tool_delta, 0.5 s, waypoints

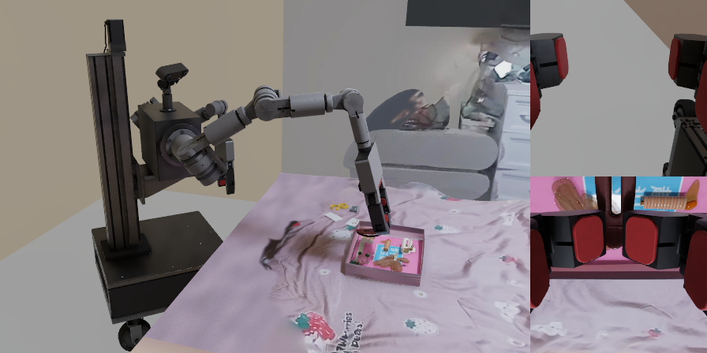R 400 762 1560, 28 96 -6, 32 -3 95, 2. L -212 1019 2615, 2 100 -1, 38 -1 -92, 106. Base. Head -52 38. Camera 859, 0 34 94, 100 0 0

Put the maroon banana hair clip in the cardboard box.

R507499524500500500498 L501501501501499500500 E502500
